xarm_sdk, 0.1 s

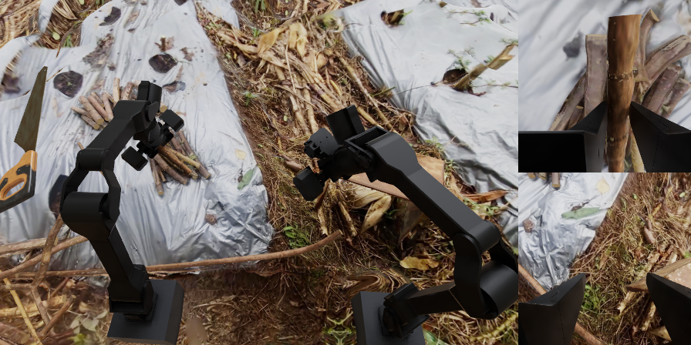R 295 -97 206, 38 39 -84, 72 -70 0, 55. L 420 340 110, 33 14 -93, 80 -57 20, 16. Camera -137 15 838, 55 3 -83, 5 -100 0
right.set_servo_cartesian([294.6, -97.4, 205.9, -179.9, -32.5, 45.6])
right.set_gripper_position(541)
left.set_servo_cartesian([419.9, 339.5, 109.6, 168.1, -17.6, 58.0])
left.set_gripper_position(155)

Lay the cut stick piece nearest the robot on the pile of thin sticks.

right.set_servo_cartesian([294.5, -97.4, 205.8, -179.9, -32.5, 45.6])
right.set_gripper_position(539)
left.set_servo_cartesian([418.9, 340.4, 99.7, 168.4, -18.0, 58.0])
left.set_gripper_position(0)
